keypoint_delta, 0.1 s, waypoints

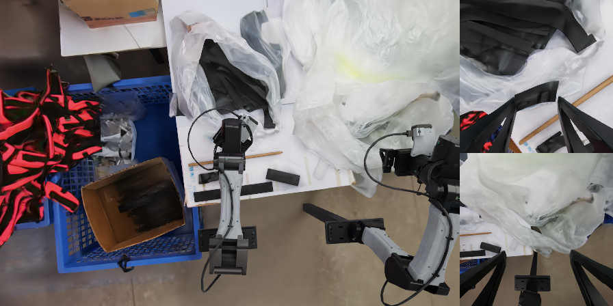R 481 957 45, -6 90 42, 100 3 7, 98. L 18 1153 110, 5 91 42, 81 21 -55, 63. Camera 2019, 1 100 4, 100 -1 0

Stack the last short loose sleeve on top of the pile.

R500500500495499500504500500 L471489450499494517489506483
